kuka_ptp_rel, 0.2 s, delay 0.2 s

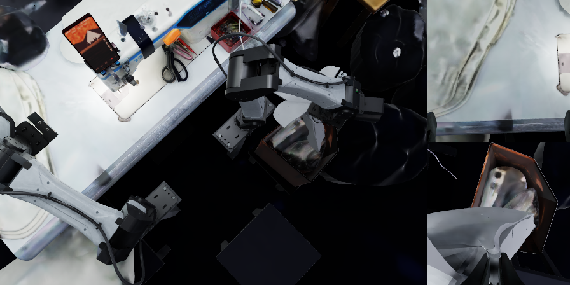R joints -140 77 50 -59 -12 -65, -150 -377 84, 7 -20 -98, -96 -26 -2, 8. L joints 12 78 98 -82 6 12, 284 253 308, 47 -1 -88, -2 -100 0, 98. Camera -117 42 1075, 13 -12 -98, -70 -72 0

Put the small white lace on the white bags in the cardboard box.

R: PTP_REL {A1 -0.19, A2 3.65, A3 -3.16, A4 6.30, A5 0.53, A6 -0.12}
R: GRIP(0.0)
